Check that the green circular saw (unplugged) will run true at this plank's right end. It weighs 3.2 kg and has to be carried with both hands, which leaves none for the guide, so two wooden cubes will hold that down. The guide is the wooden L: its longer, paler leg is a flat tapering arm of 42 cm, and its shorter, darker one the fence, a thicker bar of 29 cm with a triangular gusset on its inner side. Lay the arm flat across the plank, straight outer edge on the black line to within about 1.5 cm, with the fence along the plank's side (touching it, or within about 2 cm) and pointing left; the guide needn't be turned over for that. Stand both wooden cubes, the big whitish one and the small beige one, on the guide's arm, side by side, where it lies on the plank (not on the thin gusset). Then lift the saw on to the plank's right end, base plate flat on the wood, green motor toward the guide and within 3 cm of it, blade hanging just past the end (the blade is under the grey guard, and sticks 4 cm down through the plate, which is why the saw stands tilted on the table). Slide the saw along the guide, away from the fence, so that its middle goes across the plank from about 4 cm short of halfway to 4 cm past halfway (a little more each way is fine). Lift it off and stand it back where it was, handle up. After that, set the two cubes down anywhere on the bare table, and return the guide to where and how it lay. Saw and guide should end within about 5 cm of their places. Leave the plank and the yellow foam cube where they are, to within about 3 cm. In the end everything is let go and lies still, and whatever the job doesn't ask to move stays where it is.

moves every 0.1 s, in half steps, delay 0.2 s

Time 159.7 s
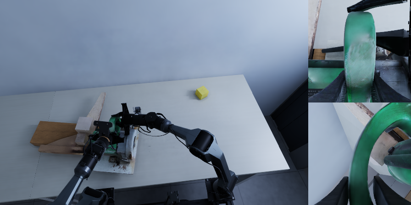C557 R443711364410537524507565424031 L444714345504573568600503491029

R497510488 L500510494
R497510492 L500510498
R496510494 L500510498
R496510494 L500510498
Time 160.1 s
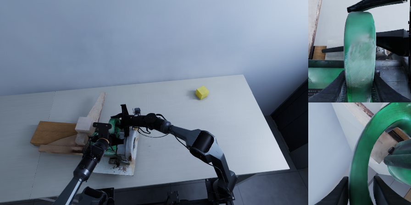C557 R443711363410538523508565424031 L444714344504573568600502491029

R496510494 L500510498
R496510494 L500510498
R496510494 L500510500
R496518494 L500518498
R496526494 L500526498
R498526496 L500524500
R498522496498498500490 L500520500
R501524508 L501520510
R503524518498498500490 L501520520
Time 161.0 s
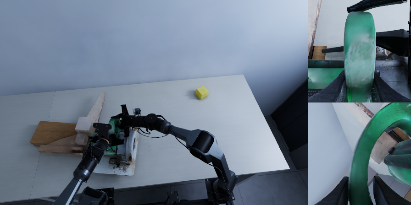C557 R443712363410537524507566425031 L444715344505573568600502491029

R503524534 L501520538
R502522548 L502520552
R504520556 L502516560
R504520556 L504516560
